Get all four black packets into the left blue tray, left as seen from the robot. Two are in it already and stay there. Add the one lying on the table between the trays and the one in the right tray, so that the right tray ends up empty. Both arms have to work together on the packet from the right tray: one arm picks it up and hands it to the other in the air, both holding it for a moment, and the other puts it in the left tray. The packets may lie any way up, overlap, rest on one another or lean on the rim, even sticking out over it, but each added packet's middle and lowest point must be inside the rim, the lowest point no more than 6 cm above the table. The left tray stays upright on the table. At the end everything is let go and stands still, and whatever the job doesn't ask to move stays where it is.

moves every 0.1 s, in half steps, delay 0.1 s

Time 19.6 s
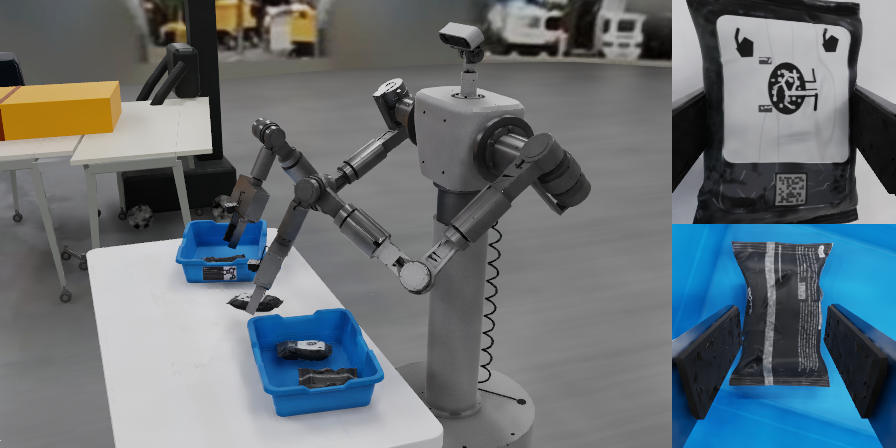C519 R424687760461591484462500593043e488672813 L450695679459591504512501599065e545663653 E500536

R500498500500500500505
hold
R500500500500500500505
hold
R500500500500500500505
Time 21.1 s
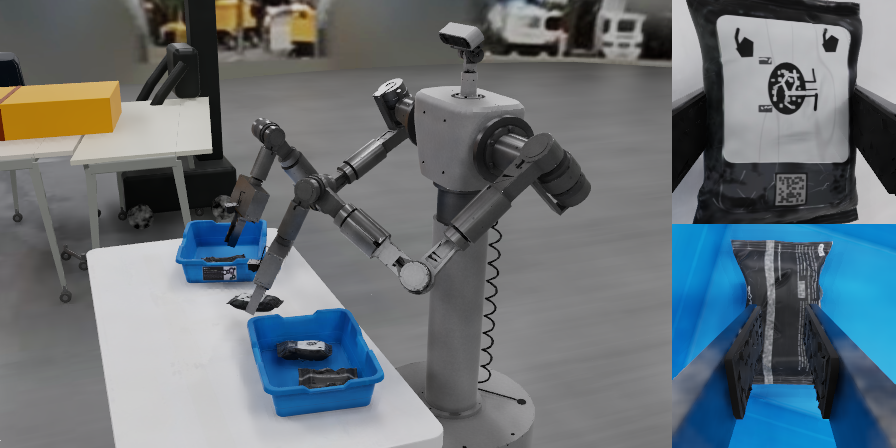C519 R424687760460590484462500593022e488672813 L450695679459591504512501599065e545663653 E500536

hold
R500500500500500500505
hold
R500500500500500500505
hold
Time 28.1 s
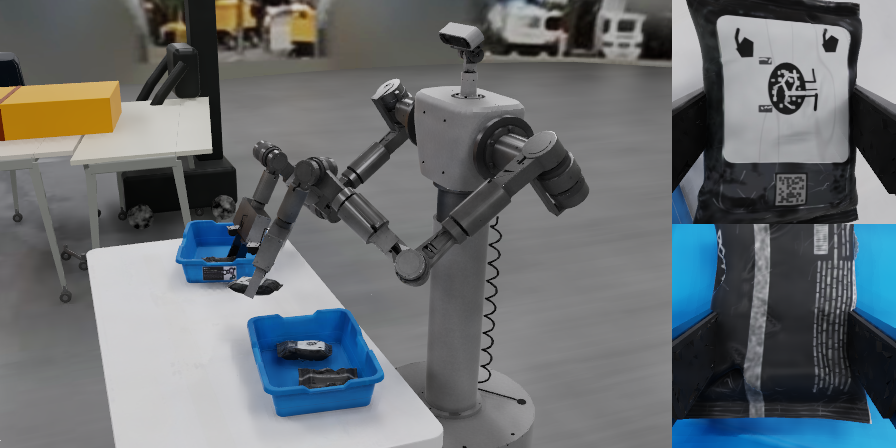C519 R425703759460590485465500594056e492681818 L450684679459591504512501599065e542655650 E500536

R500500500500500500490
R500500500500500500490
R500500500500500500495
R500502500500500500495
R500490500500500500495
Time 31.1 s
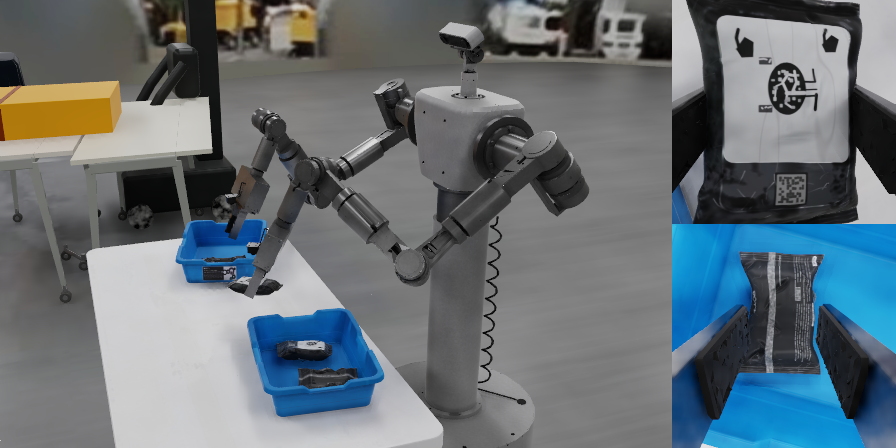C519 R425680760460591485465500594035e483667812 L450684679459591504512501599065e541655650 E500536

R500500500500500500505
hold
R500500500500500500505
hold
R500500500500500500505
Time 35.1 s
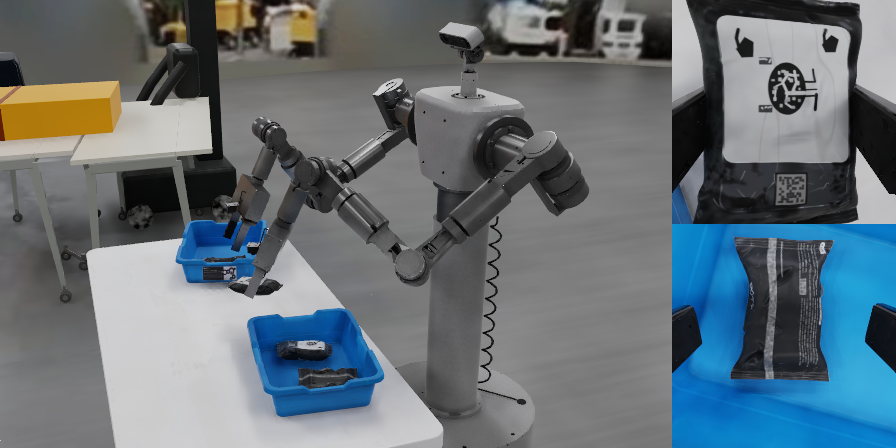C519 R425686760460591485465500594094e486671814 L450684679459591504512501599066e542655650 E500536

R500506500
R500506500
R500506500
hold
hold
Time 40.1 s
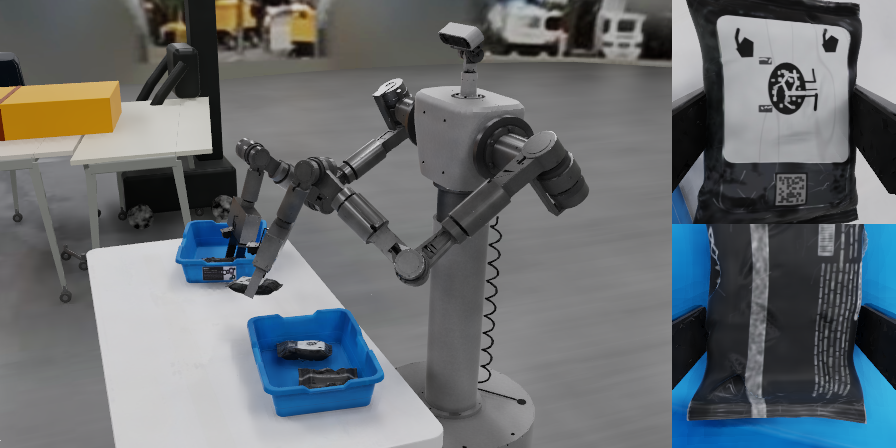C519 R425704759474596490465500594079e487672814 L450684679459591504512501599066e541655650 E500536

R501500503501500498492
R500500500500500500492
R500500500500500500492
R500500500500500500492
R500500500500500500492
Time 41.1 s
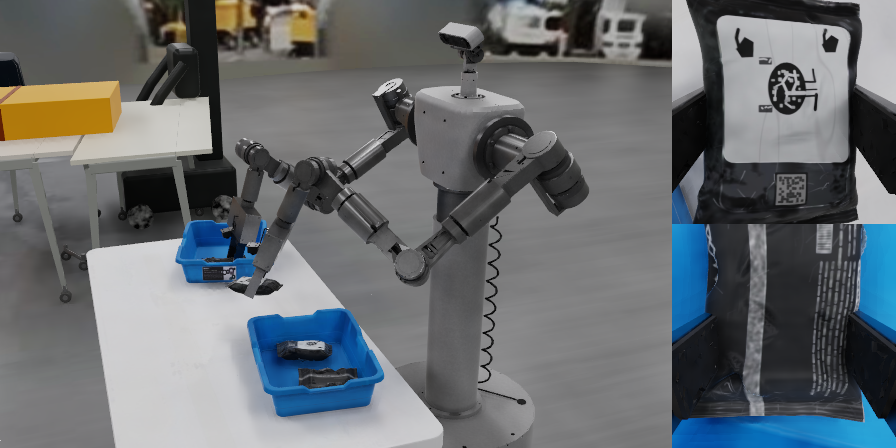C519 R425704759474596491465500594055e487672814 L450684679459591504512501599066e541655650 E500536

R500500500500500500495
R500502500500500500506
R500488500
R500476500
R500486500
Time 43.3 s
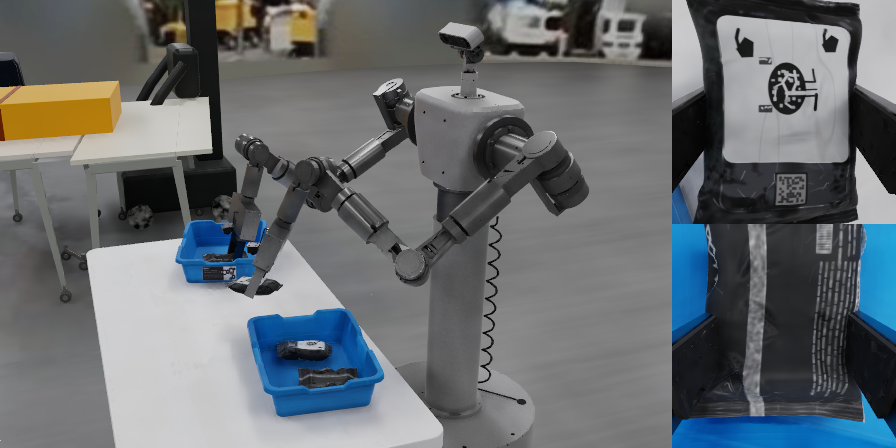C519 R425700760475596491465500594055e486670813 L450684679459591504512501599066e541655650 E500536

R500472500
R500472500
R499472497
R499472497
R500472500
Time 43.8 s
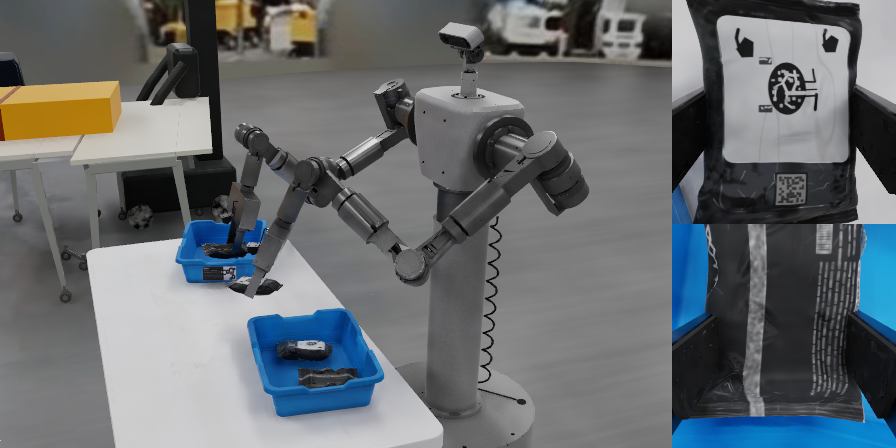C519 R425693760475596491465500594055e483666812 L450684679459591504512501599066e541655650 E500536

R500472500
R500472500
R500472500
R500472500
R500474500
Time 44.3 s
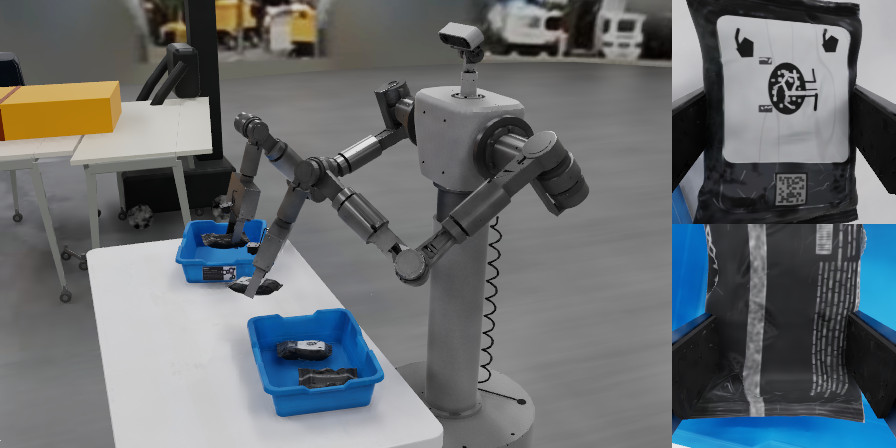C519 R425685760475596491465500594055e481661810 L450684679459591504512501599066e541655650 E500536

R500474500
R500484500
R499496497
hold
hold
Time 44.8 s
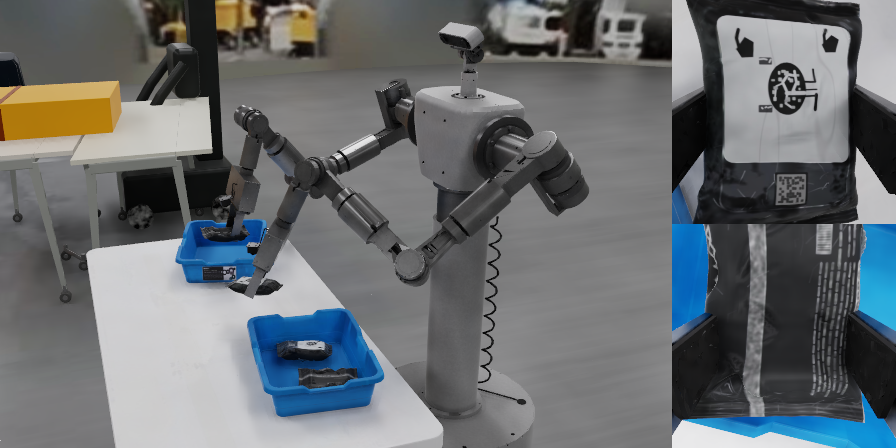C519 R425681760475596491465500594055e480659809 L450684679459591504512501599066e542655649 E500536

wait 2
L511498479500498500500e507504488
L542490429503490499500e528516460
L580480371505480498500e553528429
L610474336503476499500e571532411
L624472331497474501500e580528411
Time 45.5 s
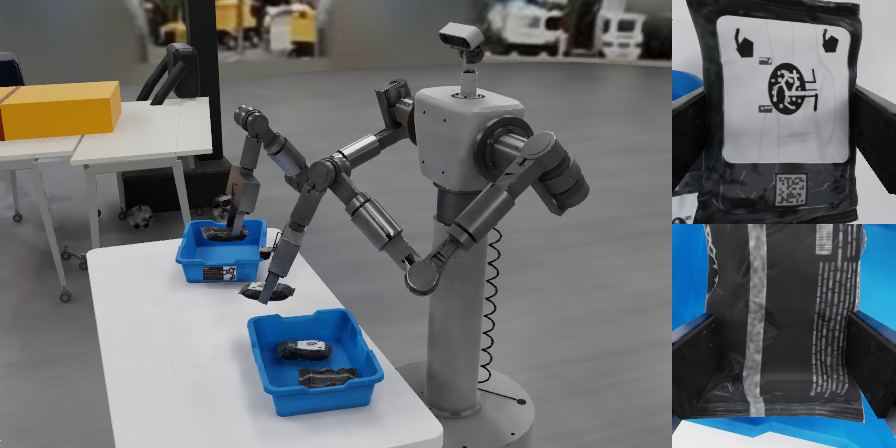C519 R425681760475596491465500594055e480659809 L465679655459591501500498600066e550659638 E500536

L613474361496478500500e571520426
L577482414497486501500e548510455
L529492469e520506485
L505500493
hold
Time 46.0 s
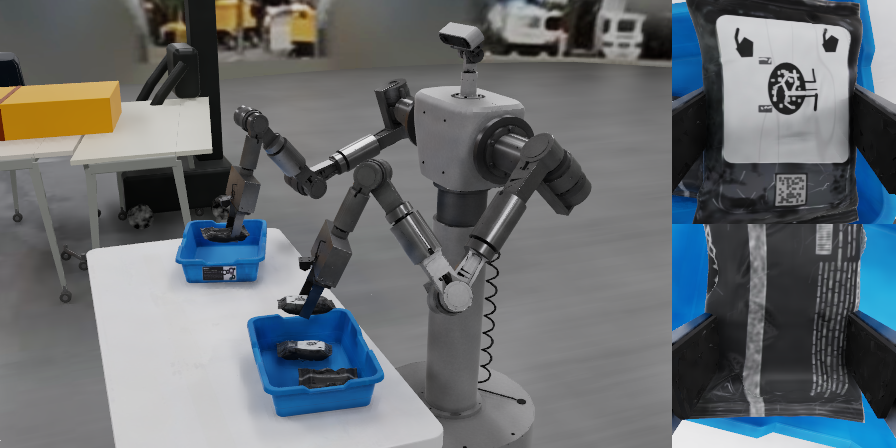C519 R425681759475596491465500594055e480659809 L483674634458591495488501599066e563663626 E500536

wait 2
L502514501
L500526500
L500528500
L500528500
L500528500
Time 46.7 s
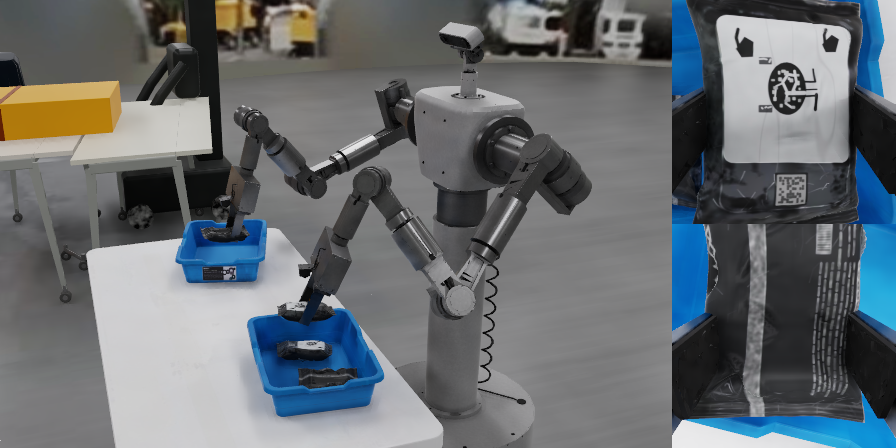C519 R425681759475596491465500594055e480659809 L483680635458591495488500599065e565666626 E500536

L500528500
L500518500
L502518501
L500526500
L501530498
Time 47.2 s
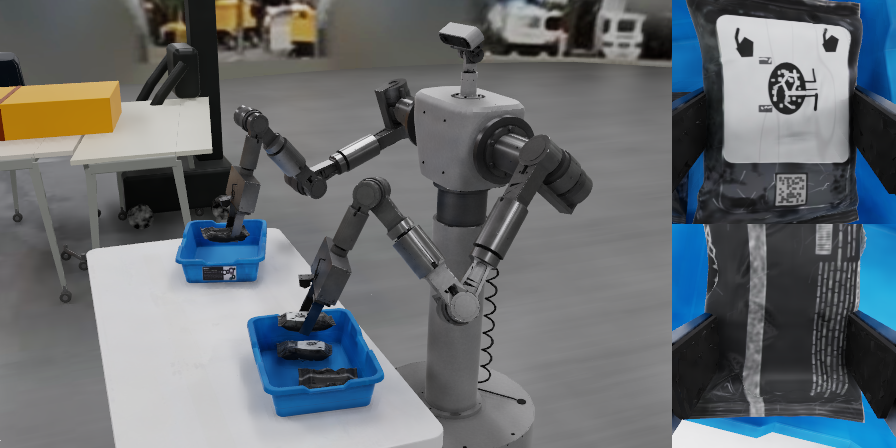C519 R425681759475596491465500594055e480659809 L482685635458591495488500599065e567669627 E500536

L501528498501502498500
L500528500
L500528500
L502518501
L502512501
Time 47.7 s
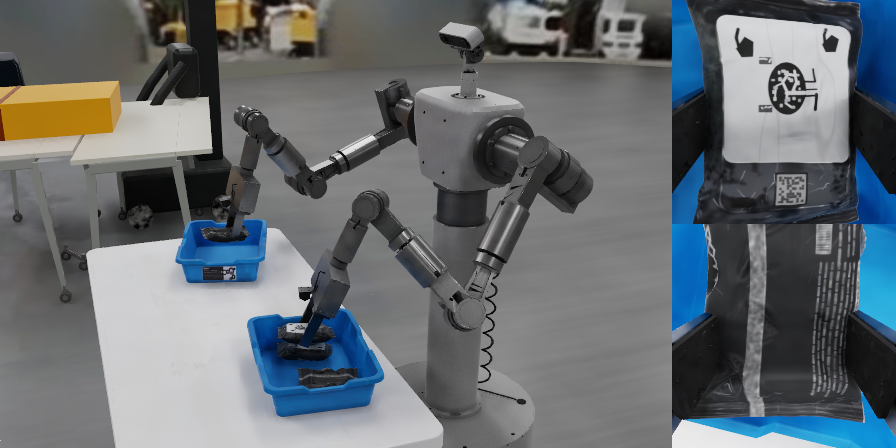C519 R425681759475596491465500594055e480659809 L483693635459591496489500599065e571673628 E500536

L500512500
L500506500498500499524
L500502500498500499524
L498500499500500500508
hold
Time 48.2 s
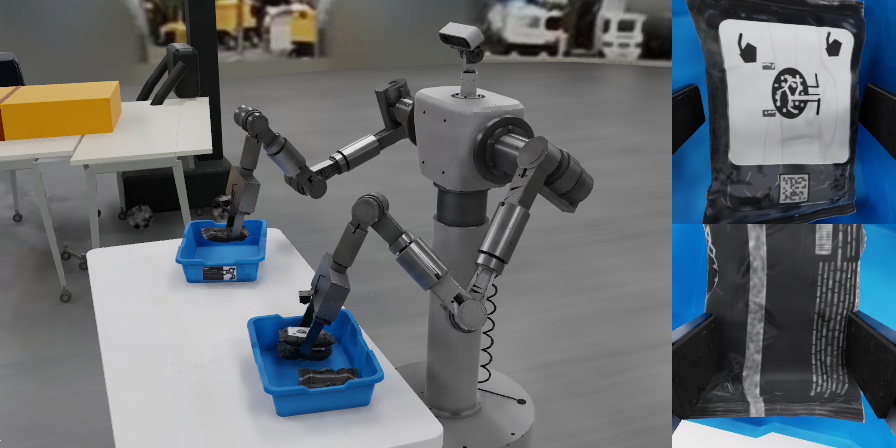C519 R425681759475596491465500594055e480659809 L483694635459591495489500599089e571674628 E500536

Le499506508
Le499506508
L500488500
L501478498
L500472500
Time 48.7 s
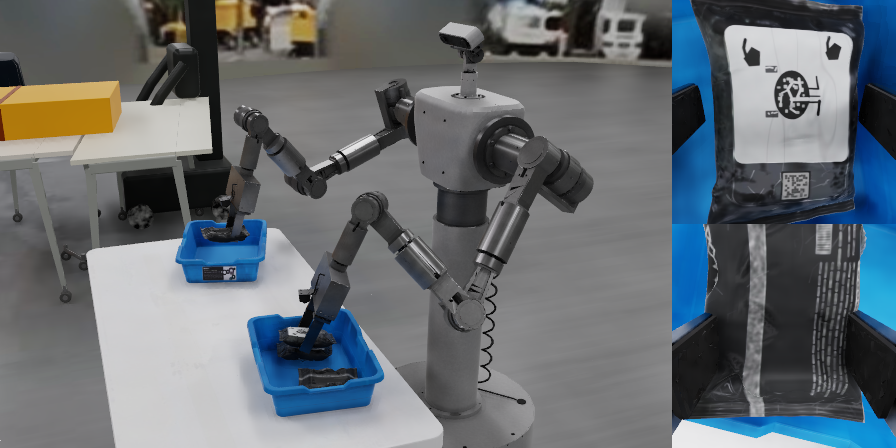C519 R425681759475596491465500594055e480659809 L483693635459591495489501599089e570673628 E500536

L500472500
L500472500
L499480502
L498480499
L498474499
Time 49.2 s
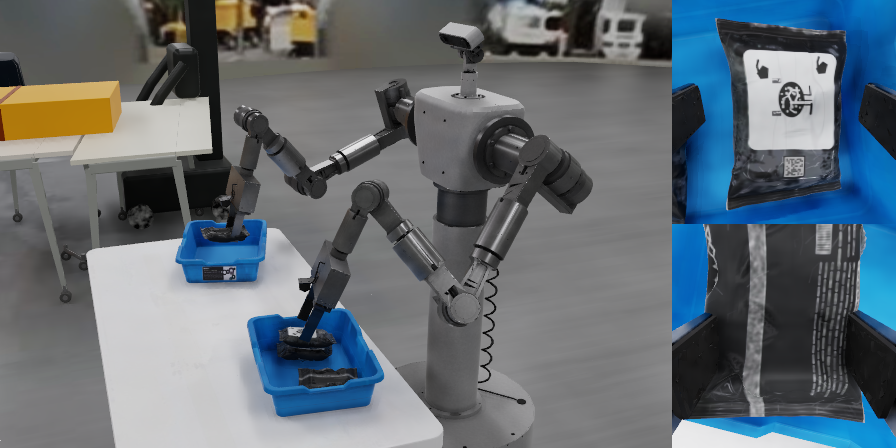C519 R425681759475596491465500594055e480659809 L483686635459591495489501599089e567669628 E500536

L500484500
hold
hold
hold
L500500500500500500504
hold
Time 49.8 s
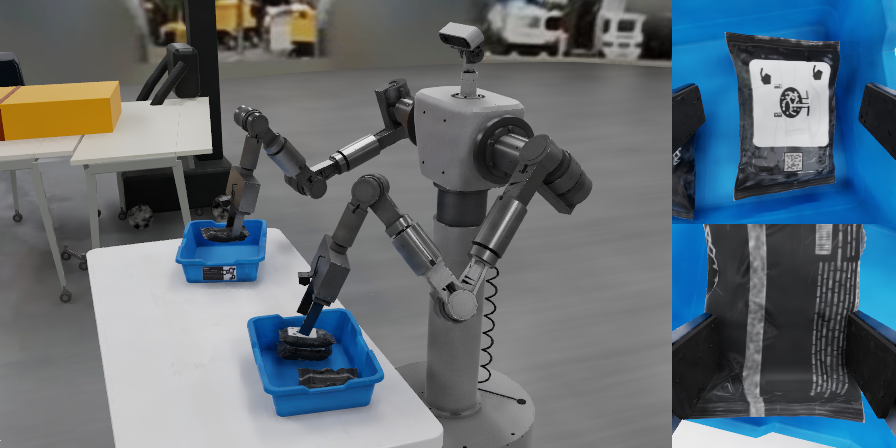C519 R425681759475596491465500594055e480659809 L483683635459591495489501599090e566668627 E500536

hold
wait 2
R503502499500496500500e500502500
R510502491499488497500e502504501
R521502481497476497500e502504501
R531504474497462497500e504508502
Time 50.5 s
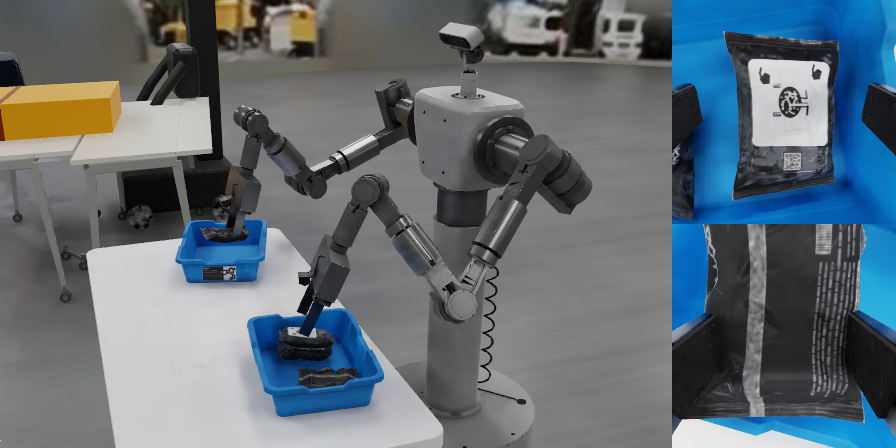C519 R427681758476596489459500591055e480659809 L483683635459591495489501599093e566668627 E500536

R540504468495452496500e506508501
R549502463493446495500e506510501
R554500461491440496500e506510501
R559496460489434500500e508512501
R563494462487432501500e508512501
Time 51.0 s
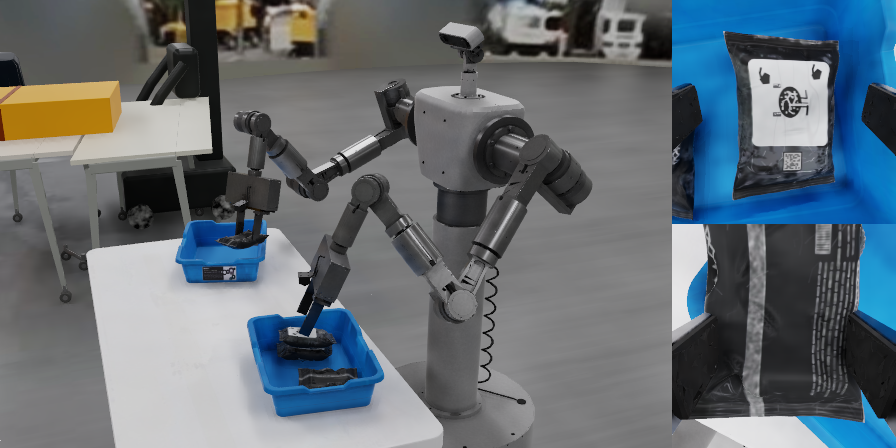C519 R439681748489596474419506559056e481661809 L483683635459591495489501599093e566668627 E500536

R566492464487432501500e509512500
R566488468483432504500e509510500
R565484472481434505500e508512501
R561486476482440505500e506510501
R555484480482446505500e506508501
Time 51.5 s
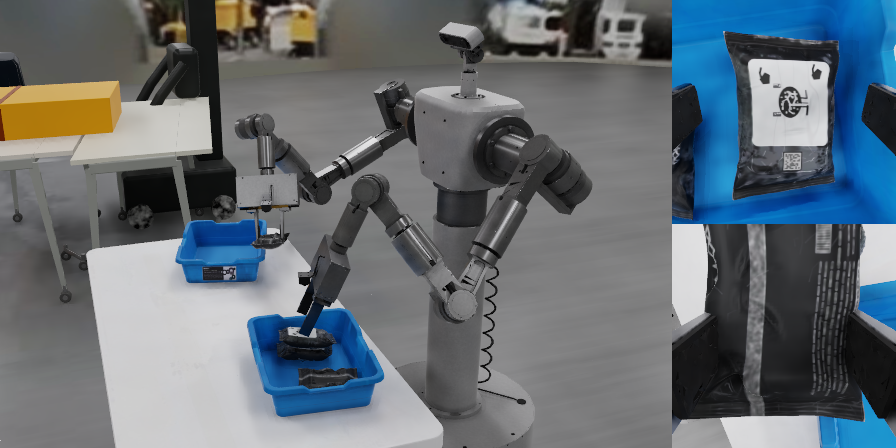C519 R458678739509590458401506492056e483664809 L483683635459591495489501599093e566668627 E500536

R548484484482452505500e506508501
R540488489486462507500e506508501
R529490493489474504500e504506500
R517494496493484501500e502504501
R507498499497494501500e502502501
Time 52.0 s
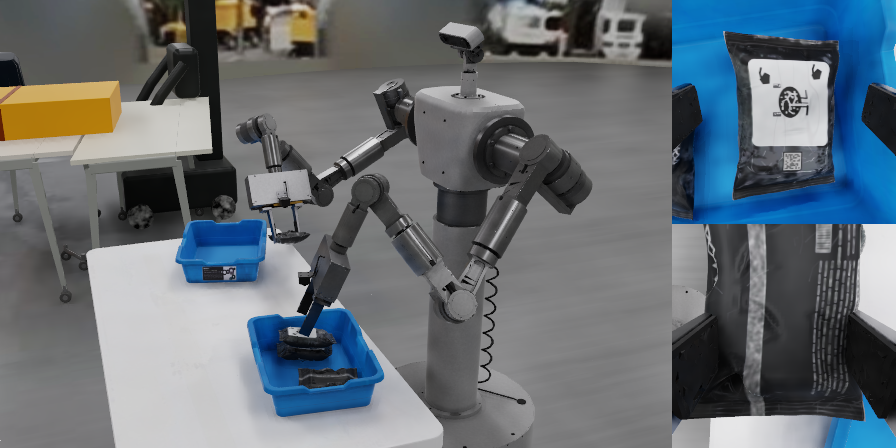C519 R467675736519586453408500462056e485665809 L483683635459591495489501599093e565668628 E500536

hold
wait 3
L492498518502508501500e492498508
L473490571503530499500e470490524
L455478637505556498500e441476544
L446462692506576501500e422464564
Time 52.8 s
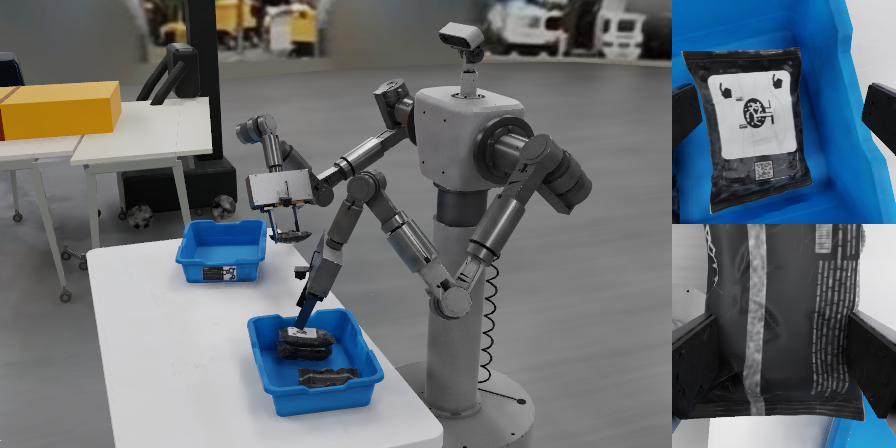C519 R467674736520586453408499460056e485665809 L478681650460592506513499599093e559664634 E500536

L455444727507590503500e413452579
L474430738506596507500e414440587
L496424732505592509500e422436588
L513428703505582509500e435438583
L519442655503564508500e454450565
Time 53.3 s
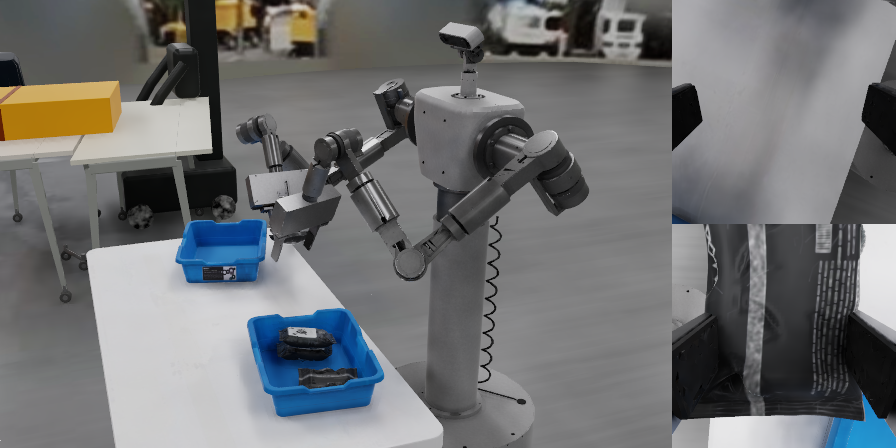C519 R467674736520586453408499460056e485665809 L472666705474589537579498561093e541653651 E500536

L515464590502536505500e474468539
L507486534501514503500e491490516
L502498505
hold
hold
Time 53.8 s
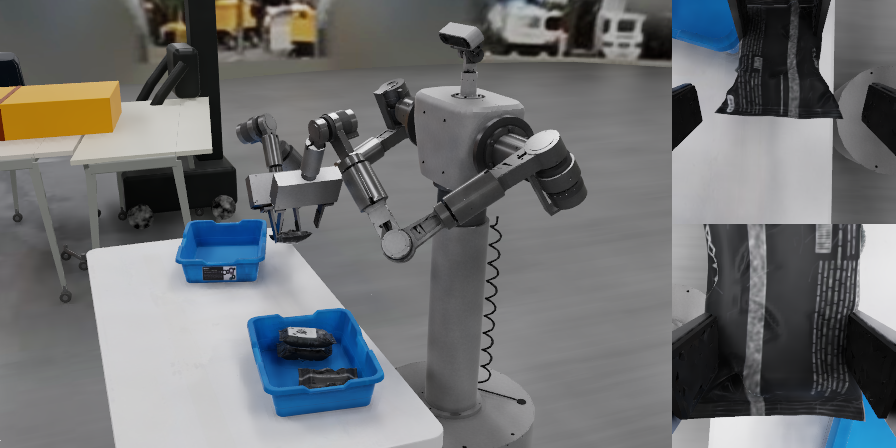C519 R467674736520586453408499461056e485665810 L474660722481588544592500540093e535648661 E500536

hold
L492528514e503516508
L482580542e512544523
L484588547e514550523
L494544524e508524512
L498510504
hold
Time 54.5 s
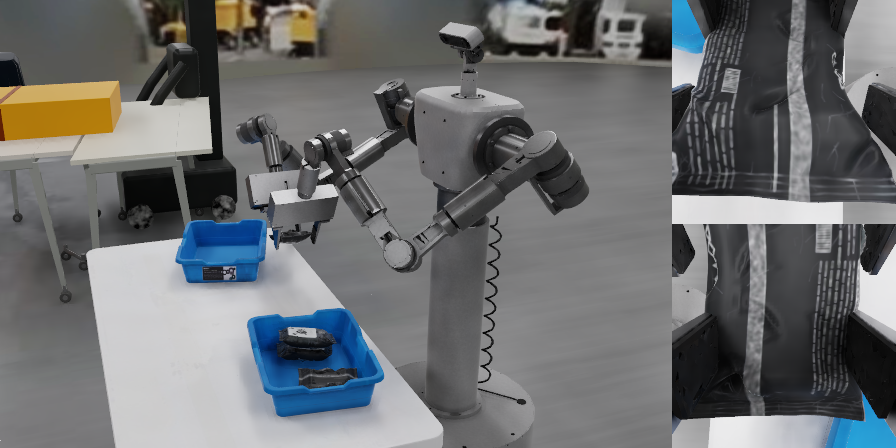C519 R467674736520586453408499461056e485665810 L472674729482588544592499540093e537654663 E500536

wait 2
L500500500500500500495
L500500500500500500495
L500500500500500500492
L500500500500500500492
L500500500500500500492
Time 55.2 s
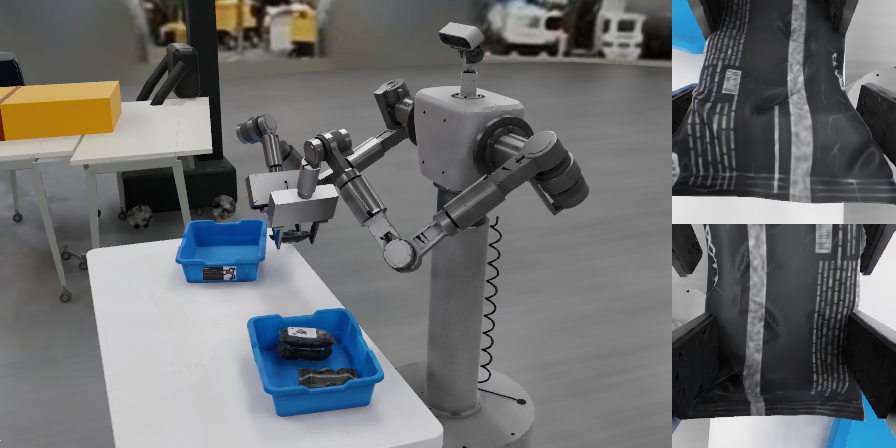C519 R467674736520586453408499461056e485665810 L472674729481588544592499540083e537654663 E500536

L500500500500500500492
L500500500500500500492
L500500500500500500492
L500500500500500500492
L500500500500500500492
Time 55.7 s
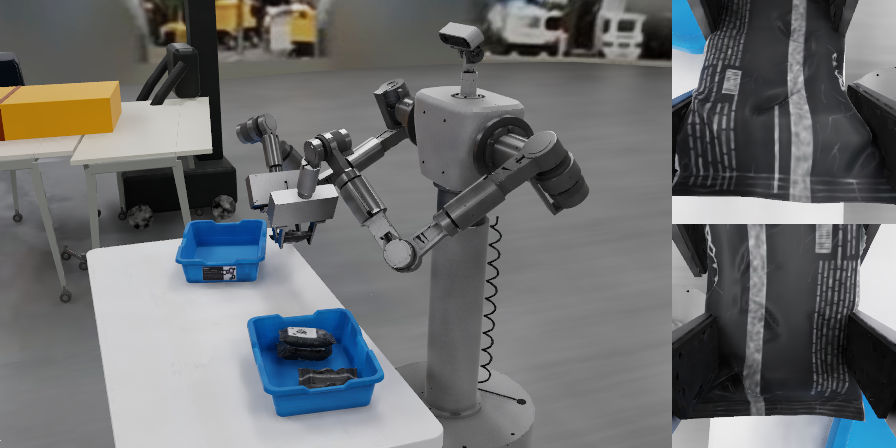C519 R467674736520586453408499461056e485665810 L472674729481588544592499540067e536654663 E500536

L500500500500500500492
L500500500500500500492
L500500500500500500492
L500500500500500500492
L500502500500500500492
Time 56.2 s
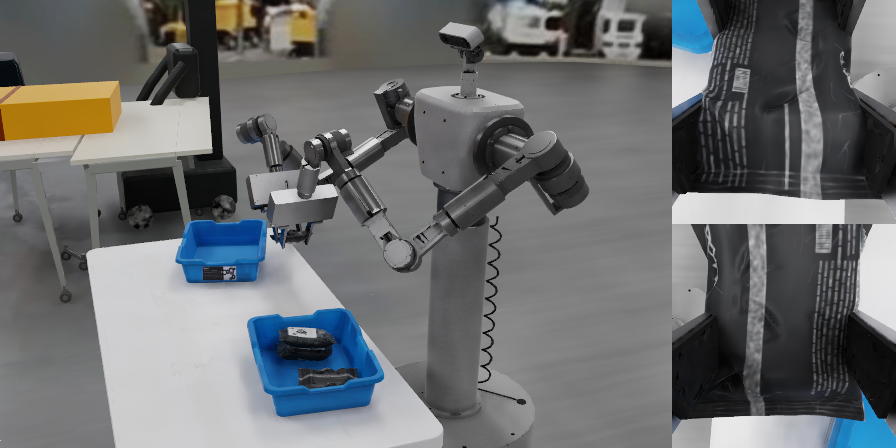C519 R468674737520586453408500460056e485665810 L471673729481588544592500540056e536654663 E500536

L500502500500500500492
L499500502500500500495
L500500500500500500506
hold
hold
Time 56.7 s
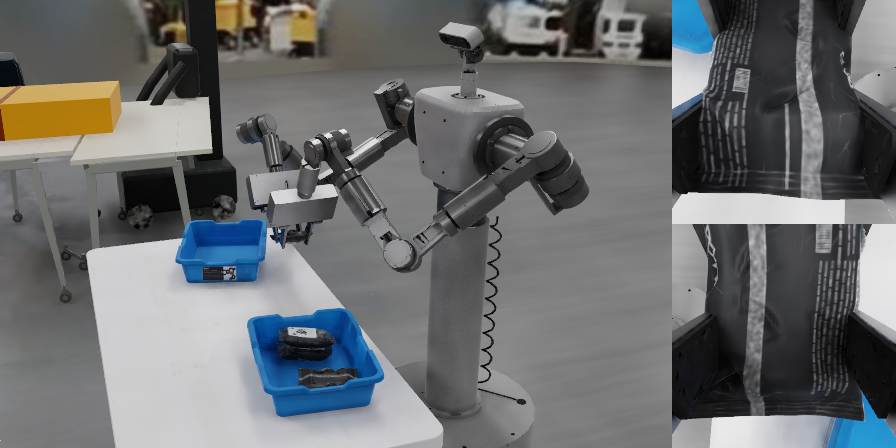C519 R468675737520586453408500460056e485665810 L471673729481588544592500540056e536654663 E500536

hold
hold
R500502500500500500538
R500502500500500500538
R500500500500500500520
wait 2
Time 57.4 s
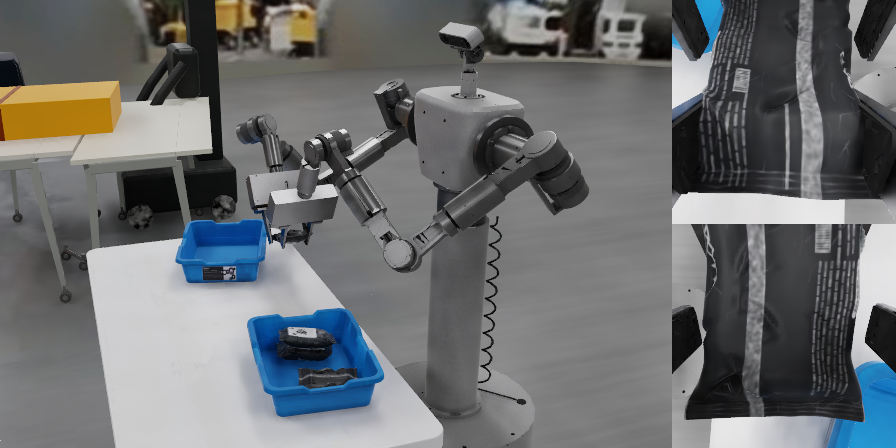C519 R468675737520586453408500460093e485665809 L471673729481588544592500540056e536654663 E500536

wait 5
R492480509e500488491
R479436532501500503500e498460469
R479410548e500440456
R490428537499500497500e501450463
R497470516e500478485
R501494503
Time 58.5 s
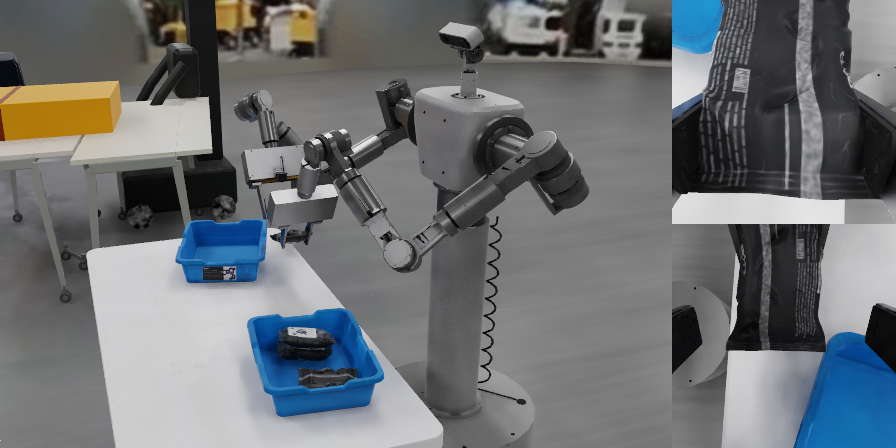C519 R464659745520586452408499461093e485655802 L471673729481588544592500540056e537654663 E500536

hold
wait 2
L497498492502498501500e503504499
L487494470505492502500e508514491
L477490438511484505500e520526480
L473490401514474508500e530540472
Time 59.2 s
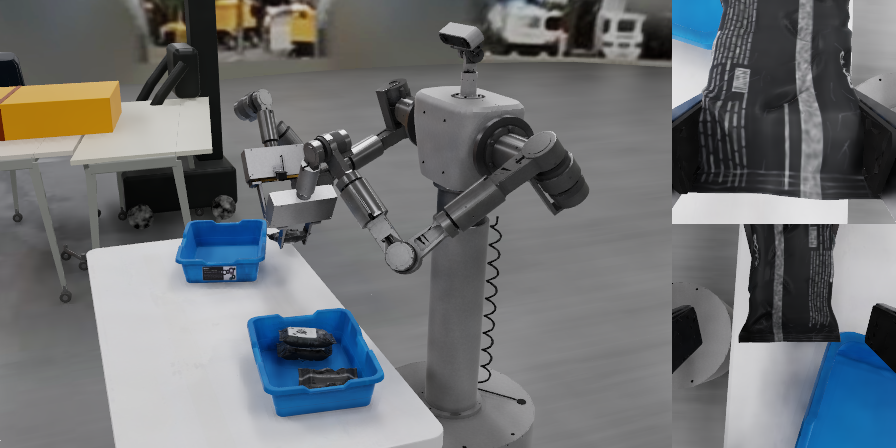C519 R464659745520586453408500460093e485655802 L469672724478586546590499544055e538656662 E500536

L472492368516466509500e541548466
L476498335516460509500e549552462
L488506307515454511500e556558461
L508514285513448510500e564560463
L534524273509446508500e567556466
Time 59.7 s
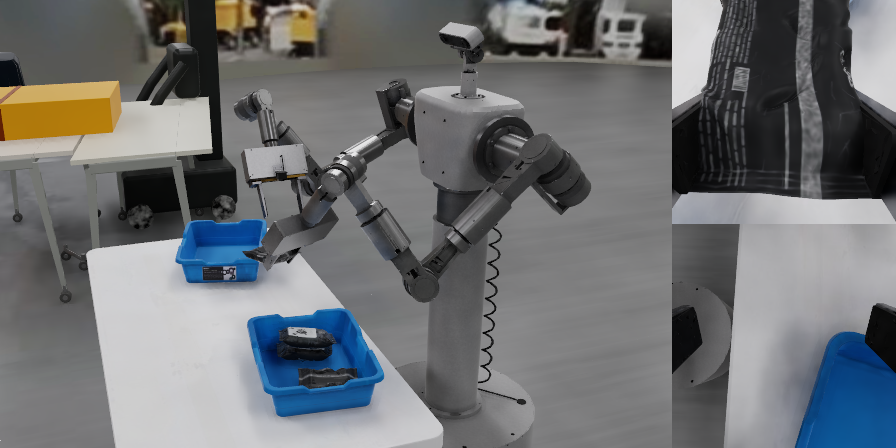C519 R464659745520586453408500460093e485655802 L465671675450575543564499577055e552671652 E500536

L557530270506444507500e568552469
L580534277504444506500e569548471
L596534295500448504500e565542476
L602532326500454500500e556534481
L597526359498460499500e548526484
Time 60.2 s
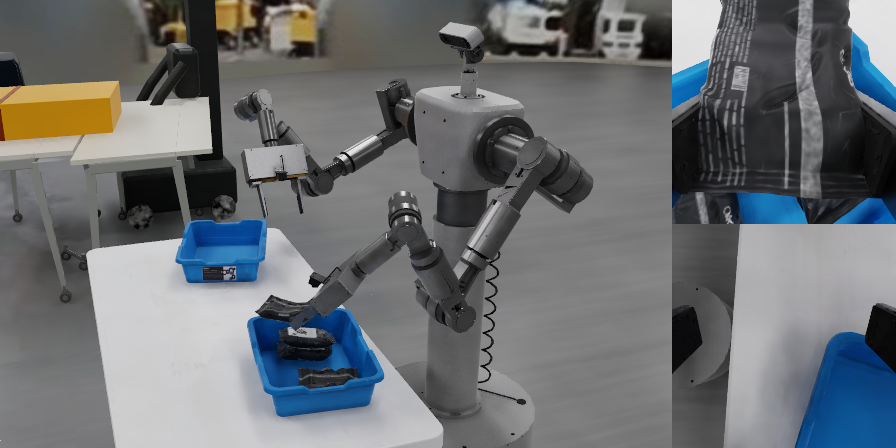C519 R464659745520586453408500460093e485655802 L483678623432571518524499597055e568682645 E500536

L576518400497470501500e537520490
L546510444498484499500e522512494
L517504481e506502496
L503502497
hold
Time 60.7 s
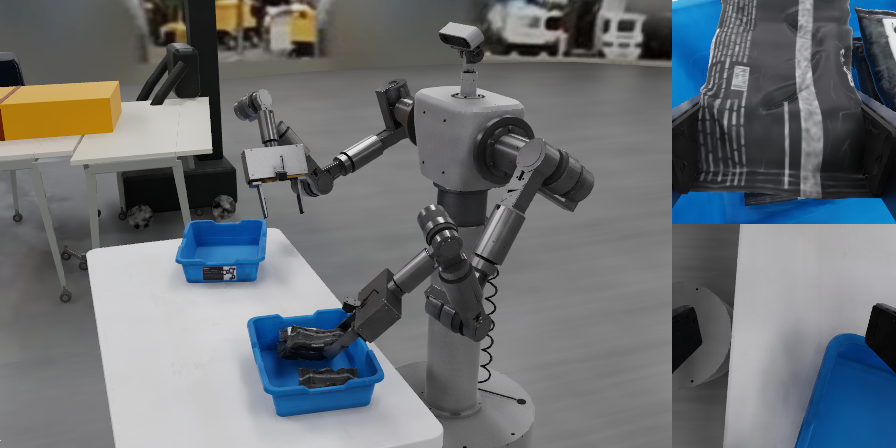C519 R464659744520586453408500460093e485655802 L498682605430572504506500600055e575686643 E500536

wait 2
L500512500
L500524500
L500528500
L499528502
L500528500e499514526
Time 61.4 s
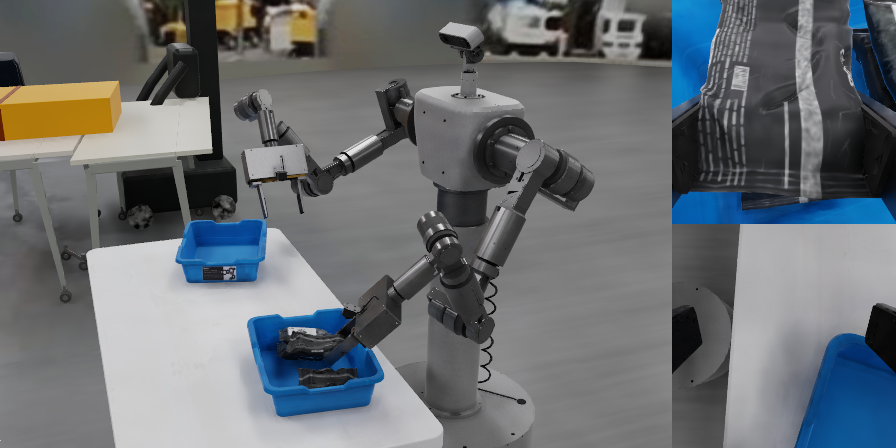C519 R464659744520586453408500460093e485655802 L497686605430571504506501600055e577688645 E500536

L500528500e497512527
L499528502502498501500
L499528502
L500518500
L500510500
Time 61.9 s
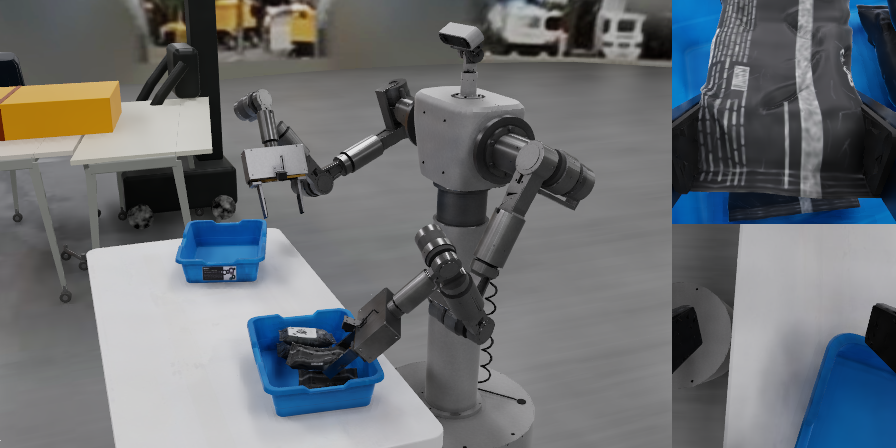C519 R464659744520586453408500460093e485655802 L497693605430571504505500600055e578691650 E500536

L500510500
L500508500500500500524e492500514
L500502500500500500524e491498511
L500500500500500500508
hold
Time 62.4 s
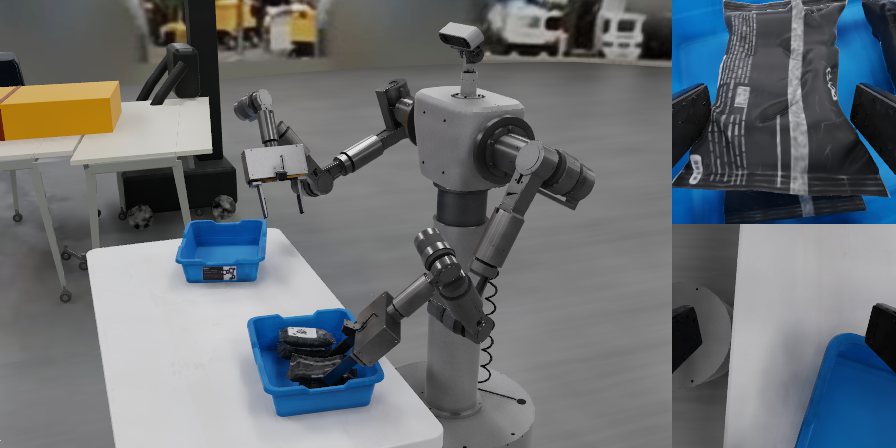C519 R464659744520586453408500460093e485655802 L497694605430571504505500600079e578691651 E500536

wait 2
L500488500
L500476500
L500472500
L500472500
L500472500e473482501
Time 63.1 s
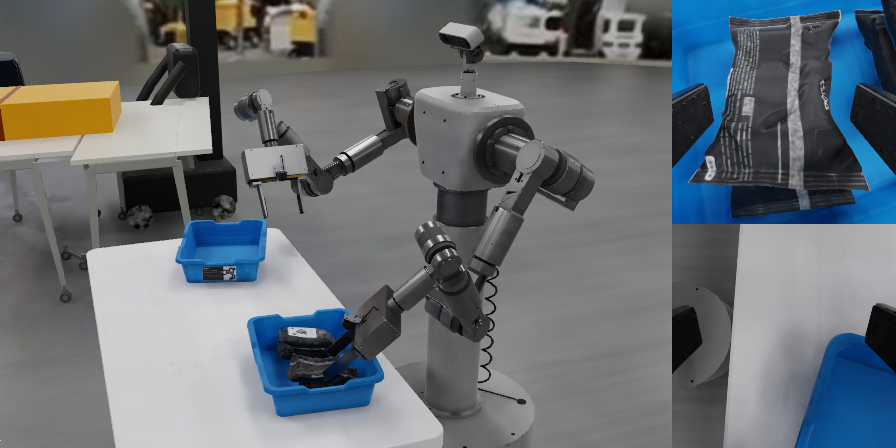C519 R464659744520586453408500460093e485655802 L497689605430571504505500600079e575689650 E500536

L500480500e473486506
L498480499500500500514
L499474497500500500514
L500484500
hold
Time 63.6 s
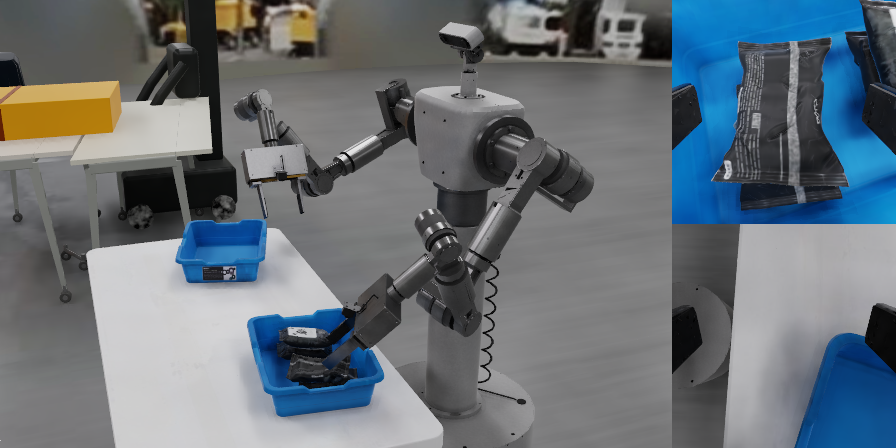C519 R464659744520586453408500460093e485655802 L497684605430571504505500600093e571686649 E500536

Le492498508
Le492498508
hold
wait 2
L502484495e482488501
L512442483496498500500e446452498
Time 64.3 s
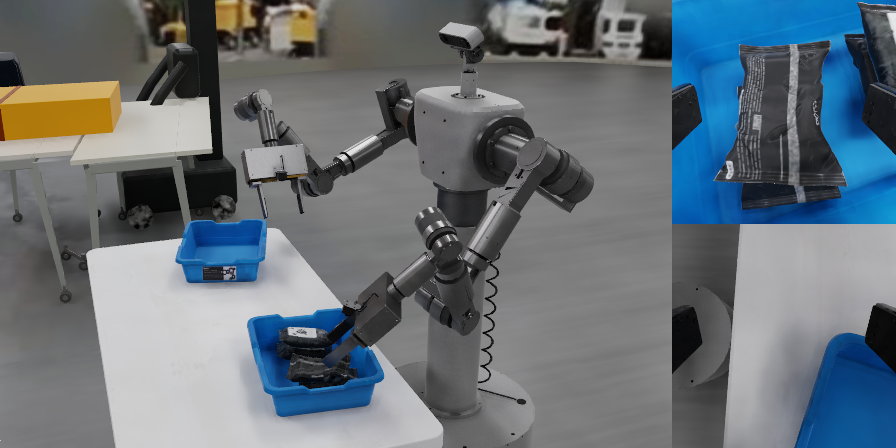C519 R464659744520586453408500460093e485655802 L498683604430571504505500600093e568683649 E500536

L523400482e412412496
L530382496e399386495
L530392511504500502500e413386499
L520428515504502502500e445418500
L505470509e478466501
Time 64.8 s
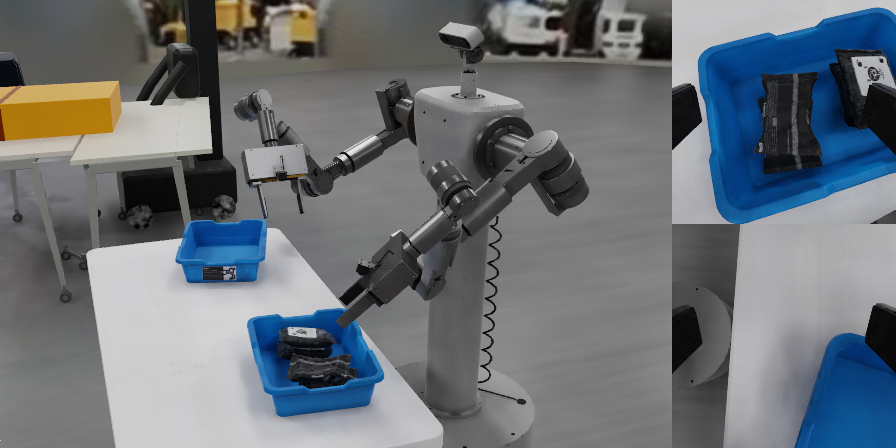C519 R464659744520586453408500460093e485655802 L505658604430571503505501600093e549662649 E500536

L499494502
hold
hold
hold
hold
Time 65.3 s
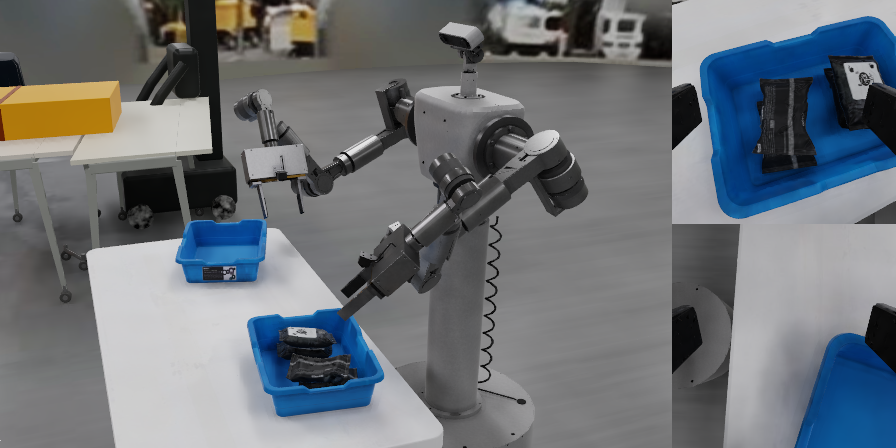C519 R464659744520586453408500460093e485655802 L505657604430571503505501600093e547659649 E500536

hold
hold
hold
hold
hold
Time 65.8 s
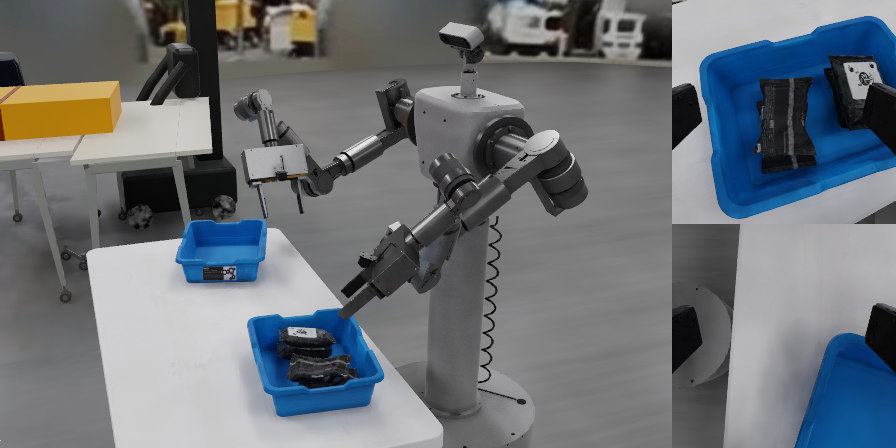C519 R464659744520586453408500460093e485655802 L505657604430571503505501600093e547659649 E500536

hold
hold
hold
hold
hold
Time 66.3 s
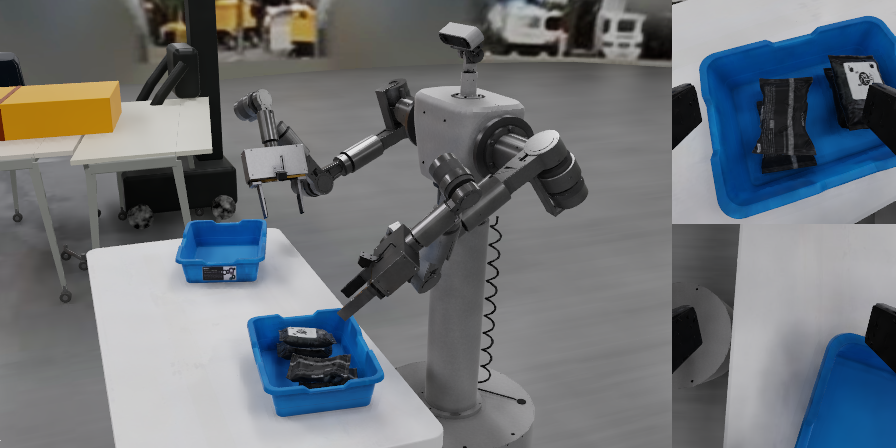C519 R464659744520586453408500460093e485655802 L505657604430571503505501600093e547659649 E500536

done
